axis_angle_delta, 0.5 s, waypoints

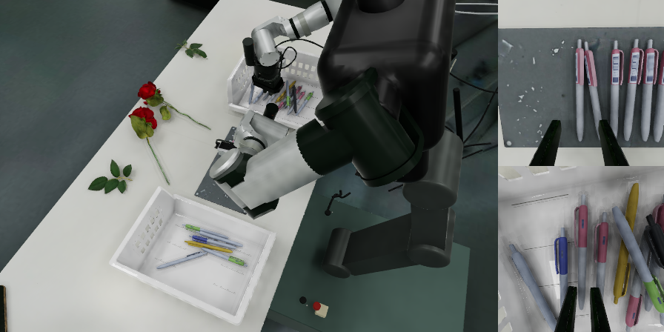R 311 -333 34, -4 -17 -99, -98 19 1, 13. L 260 34 40, 21 0 -98, -3 -100 0, 45. Camera 38 609 1007, 19 -52 -84, -94 -35 0

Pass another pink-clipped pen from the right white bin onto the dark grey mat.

right position: 0.2 0.0 -1.1; rotation: -0.18 -0.64 0.74 0.4; gripper: 1.2
left position: 0.0 0.0 0.0; gripper: 4.6
